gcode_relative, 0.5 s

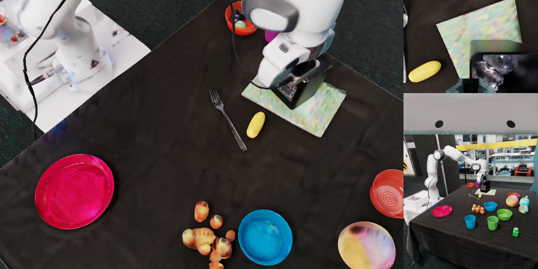R 573 247 128, -1 4 -100, 21 98 3, 3. Camera 749 -270 775, -31 34 -89, 74 67 0

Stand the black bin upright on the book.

G91 G1 X-0.2 Y-0.2 Z0.0 A-0.1 B0.0 C0.2 S25.7
